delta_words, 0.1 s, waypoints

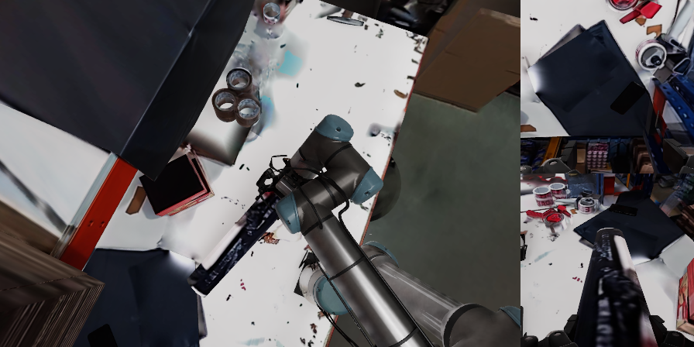R 24 787 95, -47 75 -47, -74 -3 68, 75. L -294 651 -381, -44 88 19, -40 -1 -92, 87. Camera 1079, 0 97 24, 100 0 0

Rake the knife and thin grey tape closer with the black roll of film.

R right 75 up 62 away 86 tipaway 2 cw 22 tipright 1 close 41
